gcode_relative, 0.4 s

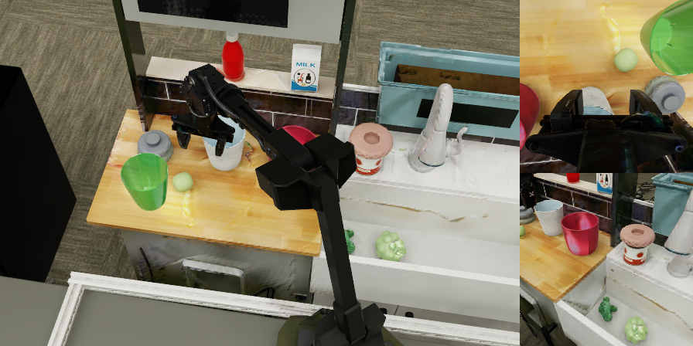R 288 264 255, 3 8 -100, 5 100 8, 48. Camera -338 68 1091, 57 9 -82, 16 -99 0

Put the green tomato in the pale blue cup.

G91 G1 X-8.8 Y18.4 Z-24.9 A1.5 B3.8 C-29.6 S48.3
